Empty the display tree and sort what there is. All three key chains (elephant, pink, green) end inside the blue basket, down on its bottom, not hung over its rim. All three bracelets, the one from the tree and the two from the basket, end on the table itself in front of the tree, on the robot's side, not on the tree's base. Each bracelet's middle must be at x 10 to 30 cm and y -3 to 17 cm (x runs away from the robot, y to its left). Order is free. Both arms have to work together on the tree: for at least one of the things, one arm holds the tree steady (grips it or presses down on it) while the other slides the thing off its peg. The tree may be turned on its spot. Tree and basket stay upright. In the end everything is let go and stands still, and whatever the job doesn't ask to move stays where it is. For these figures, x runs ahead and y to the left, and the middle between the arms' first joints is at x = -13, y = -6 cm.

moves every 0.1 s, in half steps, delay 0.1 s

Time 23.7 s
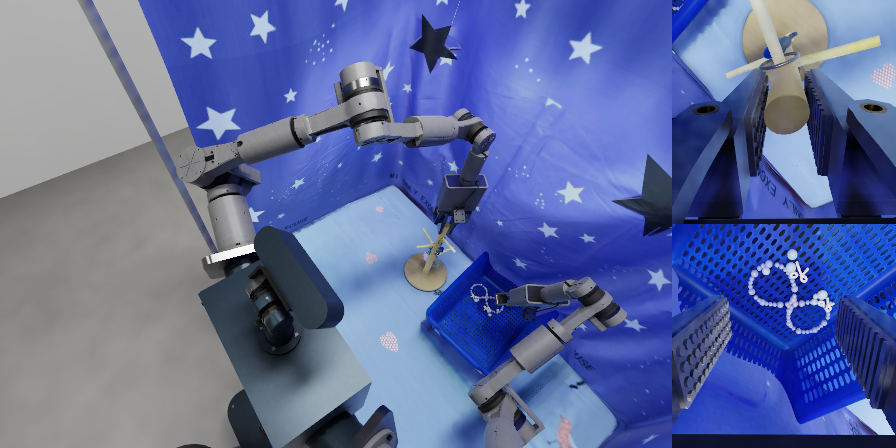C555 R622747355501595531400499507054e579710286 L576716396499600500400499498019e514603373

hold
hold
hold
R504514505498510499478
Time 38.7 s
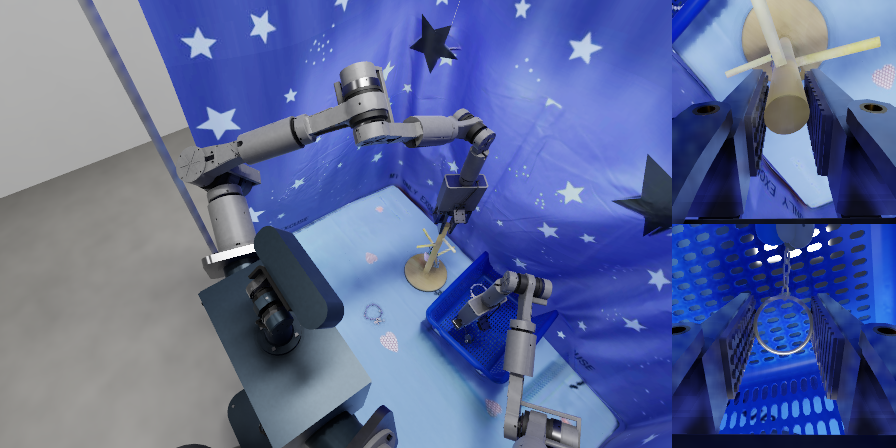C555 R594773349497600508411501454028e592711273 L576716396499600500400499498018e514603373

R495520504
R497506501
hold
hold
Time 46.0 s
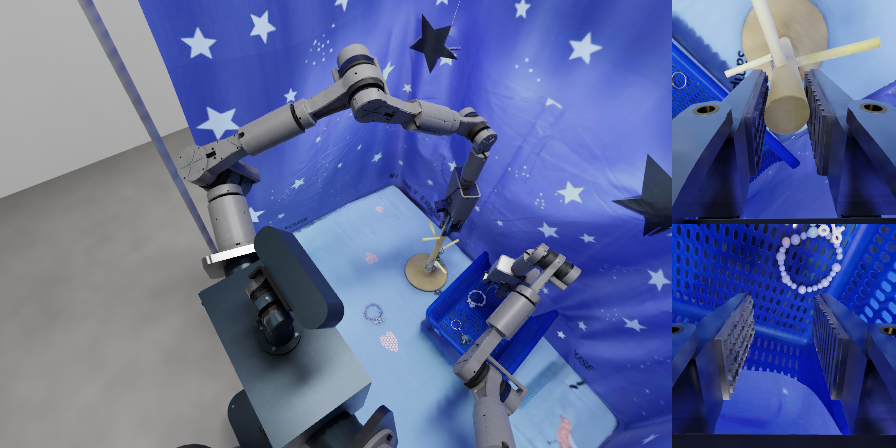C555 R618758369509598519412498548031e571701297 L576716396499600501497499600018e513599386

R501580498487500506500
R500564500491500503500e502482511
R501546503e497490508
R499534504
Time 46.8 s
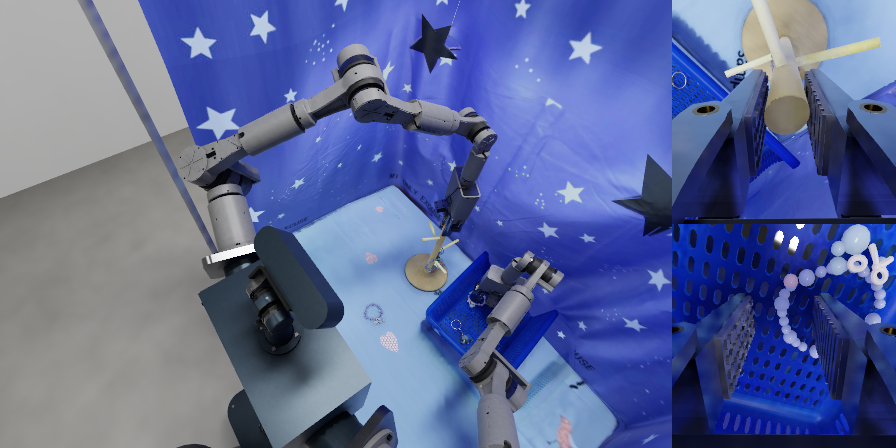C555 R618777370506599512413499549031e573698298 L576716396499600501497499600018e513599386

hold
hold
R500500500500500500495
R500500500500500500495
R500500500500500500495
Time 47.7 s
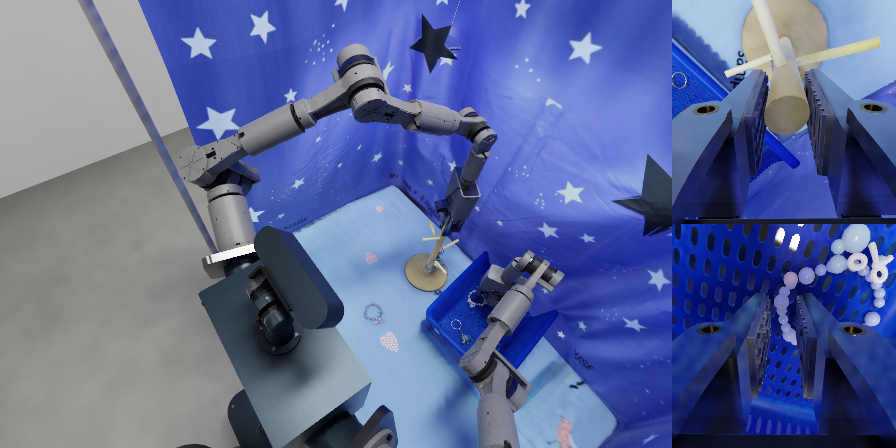C555 R619777370506599512413500548013e573697298 L576716396499600501497499600018e513599386

R501500498500500500494
R498500499500500500495
R500500500500500500495
hold
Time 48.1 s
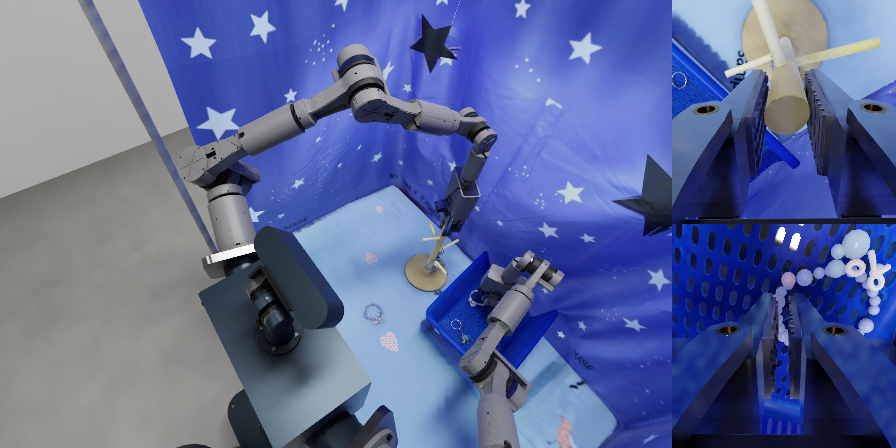C555 R619777370506599512413500549005e573697298 L576716396499600501497499600018e513599386

hold
R500500500500500500505
R499482497
R496466495
R496442495
R496424492
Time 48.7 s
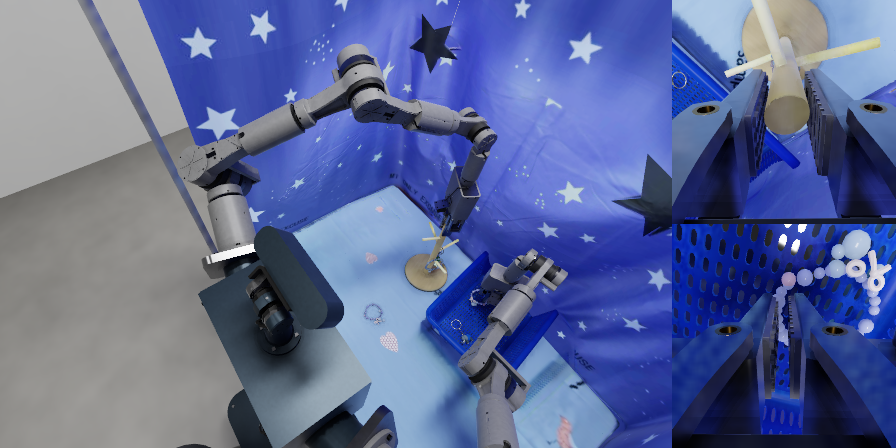C555 R618772368505599512413499549005e573697299 L576716396499600501497499600018e513599386

R498412492
R497406491
R497422493
R498442496
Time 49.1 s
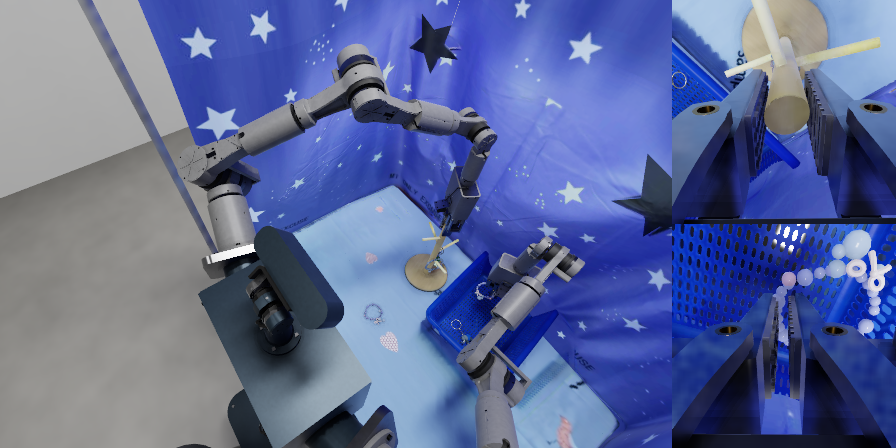C555 R617754366505599512413499550005e572695300 L576716396499600501497499600018e513599386

R498472499
R502492501
hold
hold
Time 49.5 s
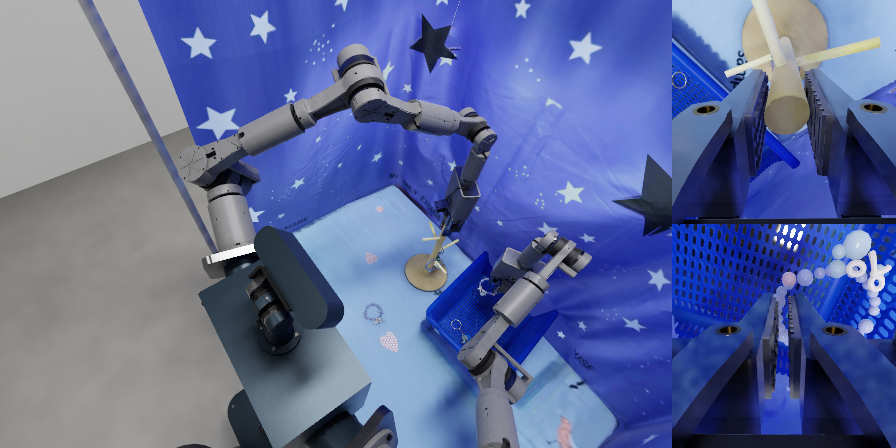C555 R617749366505599512413499549005e572694301 L576716396499600501497499600018e513599386

R491498499501486498500
R481496497501474496500
R469492496501456491500
R457492493501440488500
R448490492502428487500
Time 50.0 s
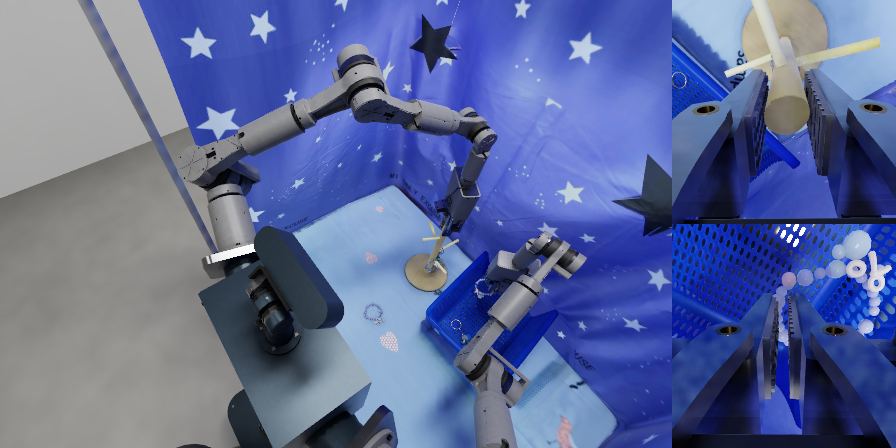C555 R612747365507599515403503524005e571698299 L576716396499600501497499600018e513599386

R442490490502420487500e526542457
R441490487500418486500e540536454
R449492483499418483500
R444490490503418485500
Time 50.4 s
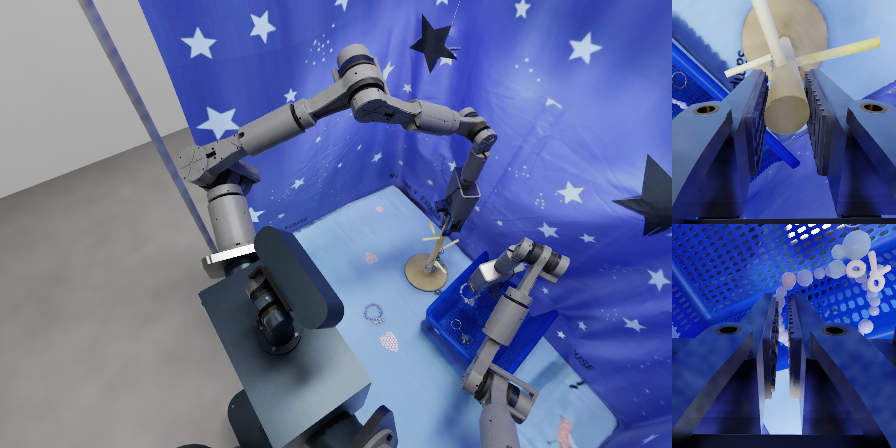C555 R599744364507598520408514464005e575705291 L576716396499600501497499600018e513599386

R443488489503416485500
R443490491502418482500e550502468
R444492494502418482500e554494473
R448496495502416479500
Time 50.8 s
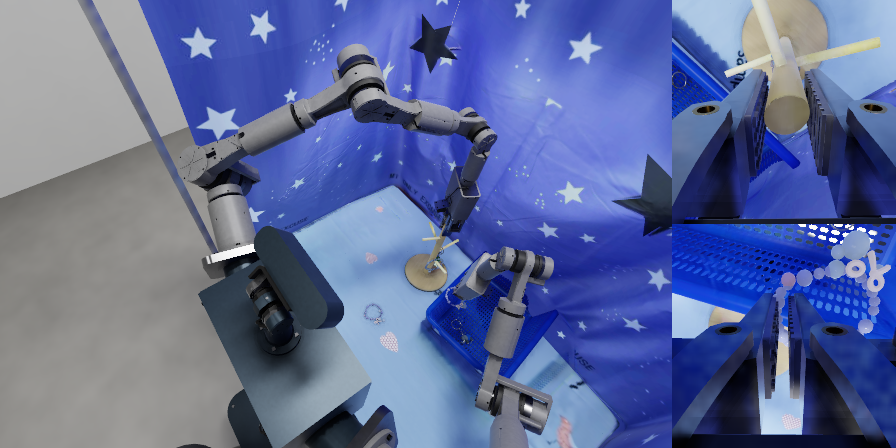C555 R586742362503597525450523417005e581708285 L576716396499600501497499600018e513599386

R444496501503418481500
R442502505503418478500
R445504507503420478500
R445508511504420476500e529478495
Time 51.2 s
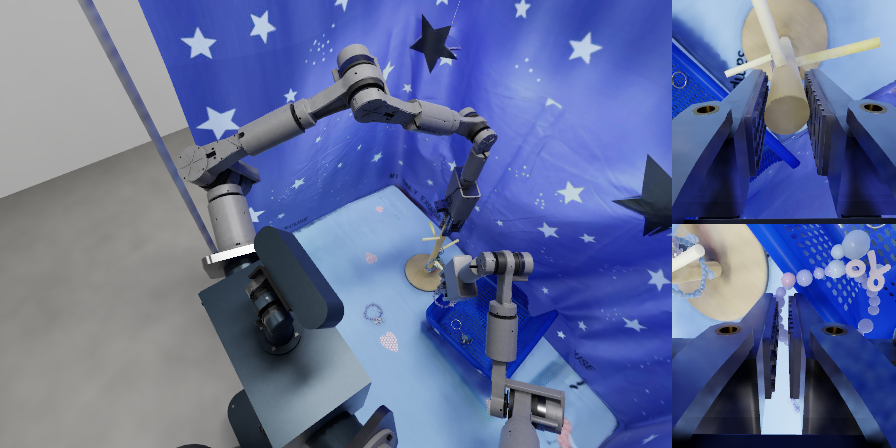C555 R573742363501596529513528405005e587706283 L576716396499600501497499600018e513599386

R444510516507420476500e530476498
R446514517507418476500
R446516520507418476500
R445520521506420473500
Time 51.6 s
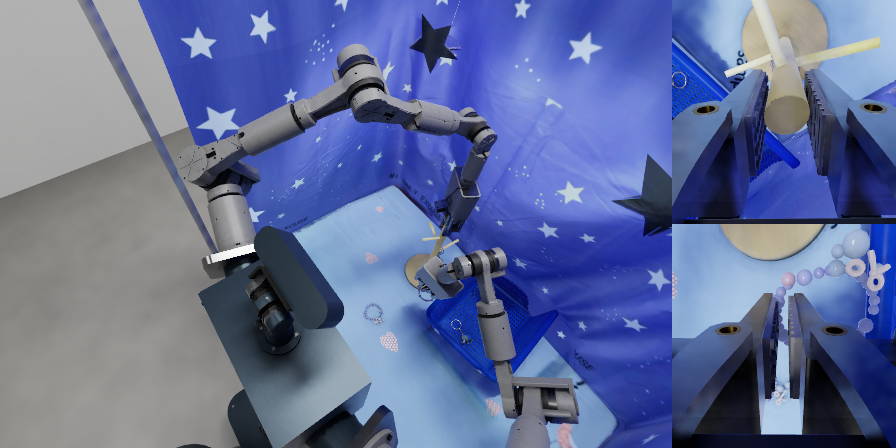C555 R561744367499594534571525434005e591702283 L576716396499600501497499600018e513599386

R442524522508420474500
R444542523505426477500
R448558523504432479500
R463576519503458488500
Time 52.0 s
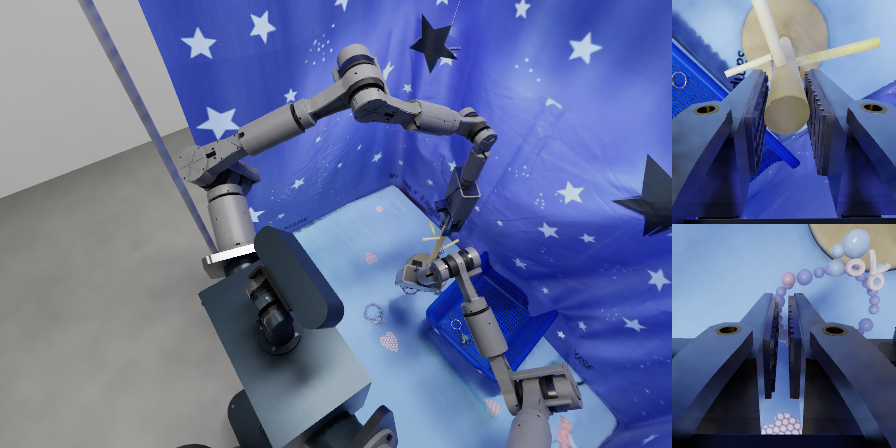C555 R549752372495593538599511487005e592700284 L576716396499600501497499600018e513599386

R478592514501484496500
R488586507
R491570503
R496550502
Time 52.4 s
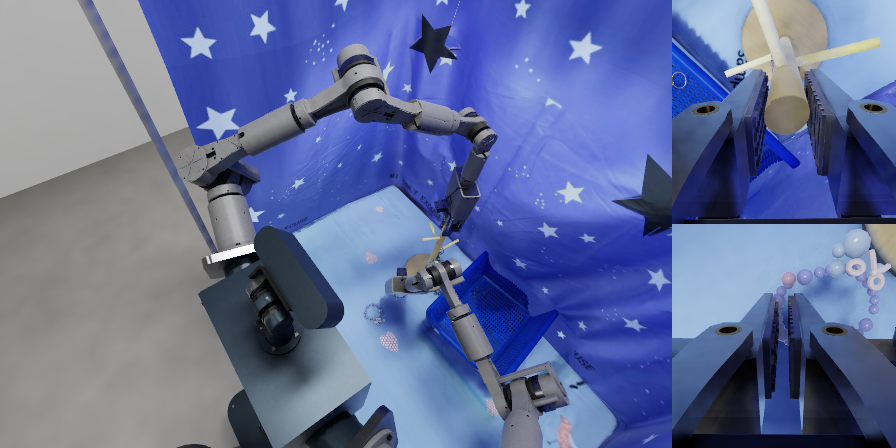C555 R544769375494592538600506501005e588704283 L576716396499600501497499600018e513599386

R498536499
R498518499e506496499
R498504499e508490503
hold
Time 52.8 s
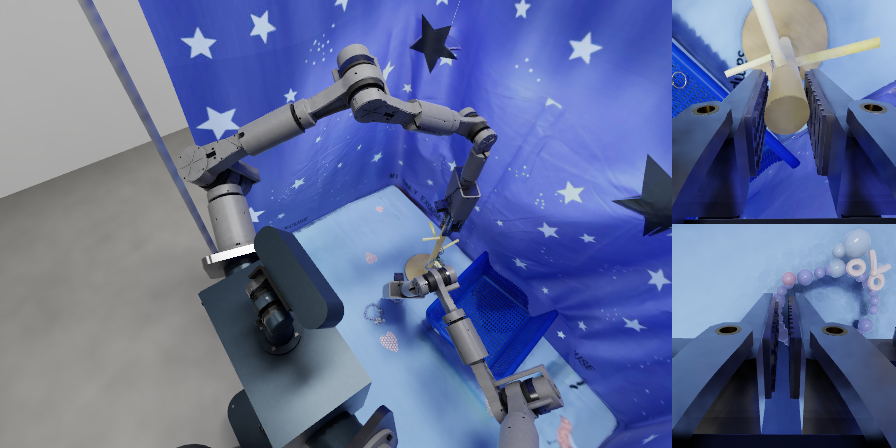C555 R544775375494593537600506501005e587706282 L576716396499600501497499600019e513599386

hold
hold
hold
R500500500500500500536
R500500500500500500536
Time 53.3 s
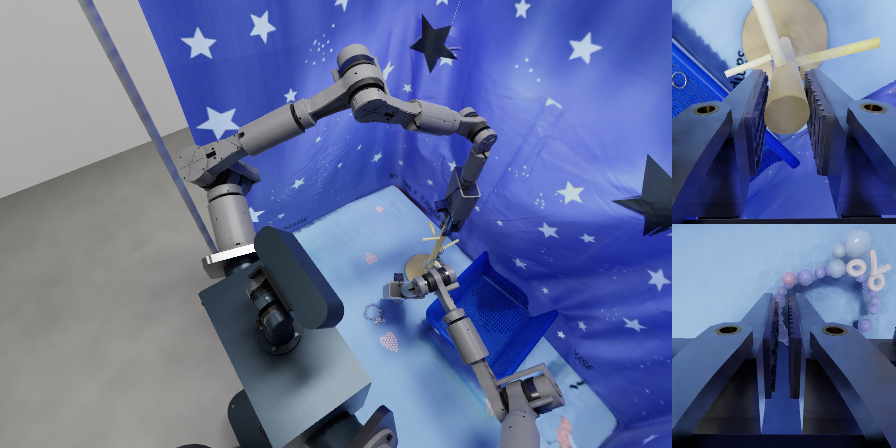C555 R544775374494593537600506502008e587706282 L576716396499600501497499600019e513599386

R500500500500500500528
R500500500500500500509
hold
hold
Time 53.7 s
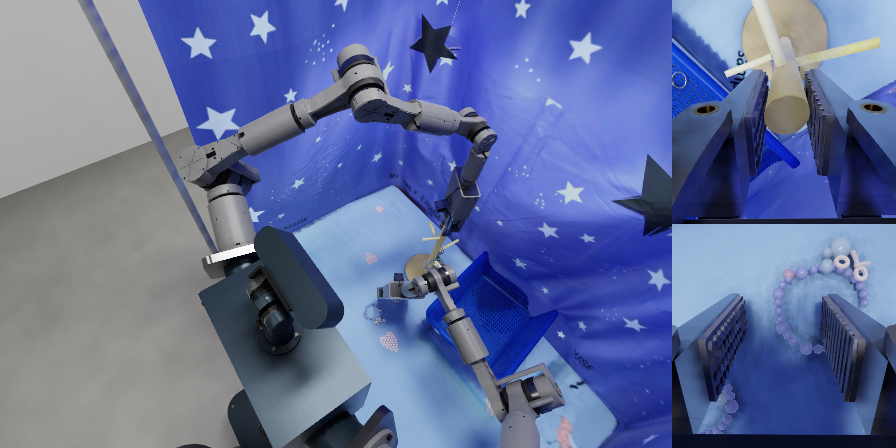C555 R544775374494593537600506502039e588705282 L576716396499600501497499600019e513599386

hold
R501482491500502500500
R503464485499504502500
R503444481500528514500
R507432476501554524500
R505430474499568531500
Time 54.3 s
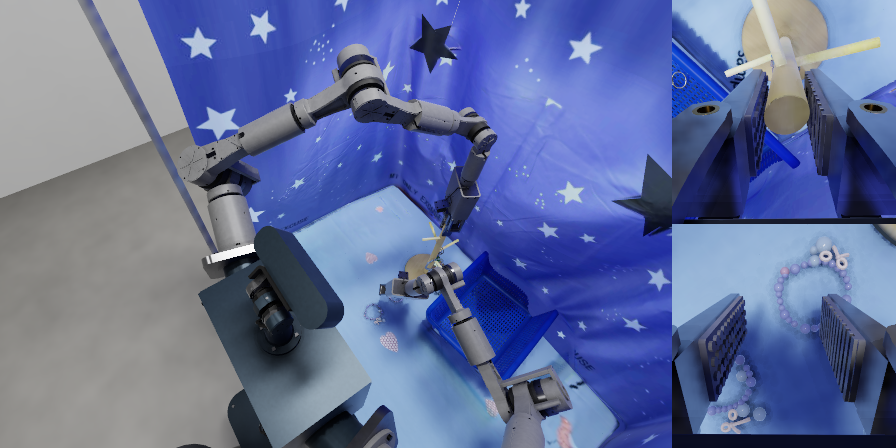C555 R544765371493592538598513485039e589705281 L576716396499600501497499600019e513599386

R505434474497576537500
R508440481498578539500
R516444487498578539500e492518487
R527452496498576539500e494514491
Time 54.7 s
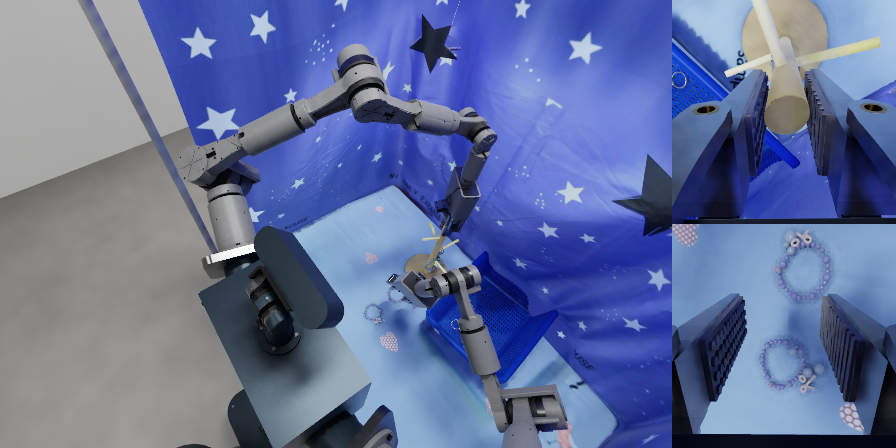C555 R546752366491591540566536434039e588710278 L576716396499600501497499600019e513599386

R538458504496576538500
R551470514494578542500
R557476523496578543500
R562480526493578543500
